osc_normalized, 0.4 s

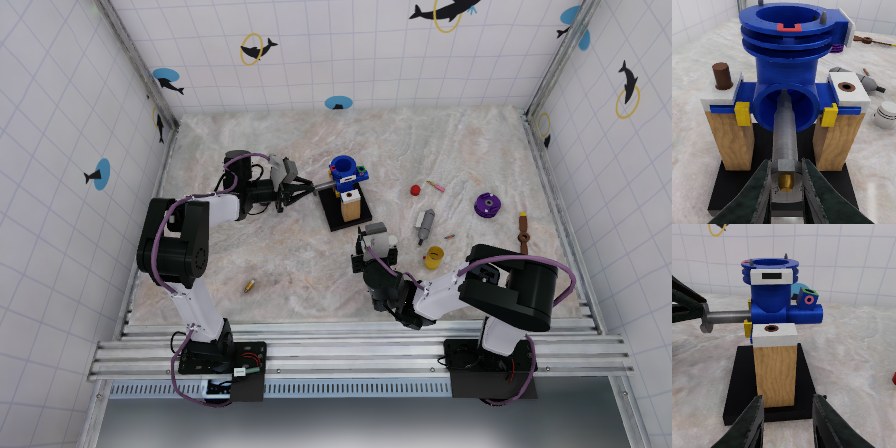R 261 -32 138, 98 19 -10, 19 -98 1, 26. L 396 107 131, 27 -93 -27, -96 -29 2, 16. Camera -174 2 945, 49 4 -87, 0 -100 -4

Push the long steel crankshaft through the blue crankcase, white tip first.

[0.000, 0.000, 0.000, 0.000, 0.000, 0.000, 0.45, 0.015, -0.046, 0.006, 0.001, 0.004, -0.003, 1.00]
